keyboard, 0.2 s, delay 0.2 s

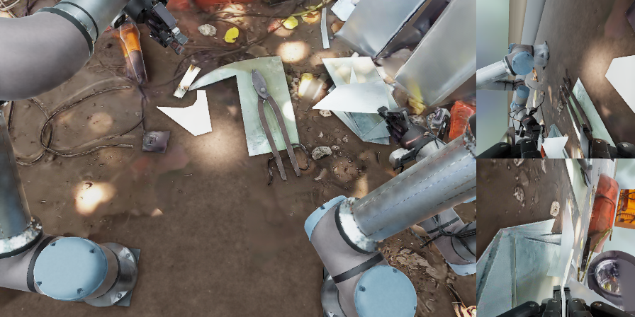R 423 830 486, -36 36 86, -29 -92 26, 5. L -143 696 604, 74 37 -57, -29 93 22, 47. Camera 897, 1 93 38, 100 -1 0

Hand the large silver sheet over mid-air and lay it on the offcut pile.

R> f1 z41 L> x1
